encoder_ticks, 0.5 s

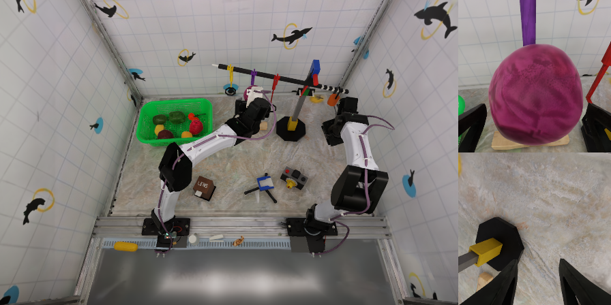R joints -14 87 74 -53 0 60, 347 -392 167, 41 -11 -91, -89 -29 -36, 37. L joints -51 119 105 -10 -43 -15, 458 -69 271, 95 -8 -29, -10 -100 -2, 91. Camera -177 1 945, 50 4 -87, 1 -100 -4
1891,3033,2892,1446,2046,2734,37,1465,3401,3240,1940,1564,1878,91

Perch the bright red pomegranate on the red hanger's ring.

1891,3033,2892,1446,2046,2734,36,1427,3224,3097,1859,1568,1850,92
